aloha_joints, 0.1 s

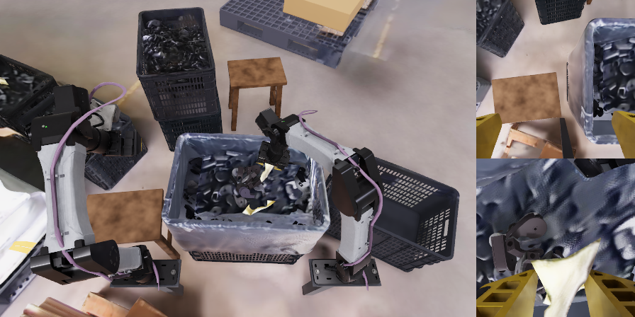R joints 32 114 92 -60 -2 49, 345 -90 639, 10 10 -99, -29 -95 -13, 39. L joints 12 77 98 -83 6 11, 278 352 858, 47 -2 -88, -1 -100 2, 94. Camera -137 22 1464, 52 0 -85, 0 -100 0
[0.209, 1.352, 1.707, -1.449, 0.112, 0.186, 1.00, 0.553, 1.985, 1.603, -1.048, -0.035, 0.853, 0.42]

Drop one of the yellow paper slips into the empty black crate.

[0.209, 1.352, 1.707, -1.449, 0.112, 0.186, 1.00, 0.560, 1.960, 1.615, -1.057, -0.035, 0.849, 0.35]
